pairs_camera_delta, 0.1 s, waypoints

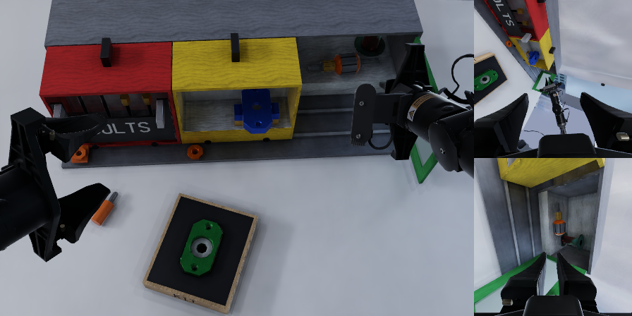R 228 -101 771, -12 -36 93, 1 -93 -36, 16. L -141 0 509, 59 -43 68, 13 -79 -60, 81. Camera 755, 0 -48 -88

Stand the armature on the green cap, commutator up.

R: position x=-8 y=-5 z=+15 rotation rx=+2.1 ry=-0.9 rz=-0.8 grip=+1 | L: position x=+0 y=+1 z=+0 rotation rx=+0.1 ry=+0.1 rz=-0.1 grip=-1
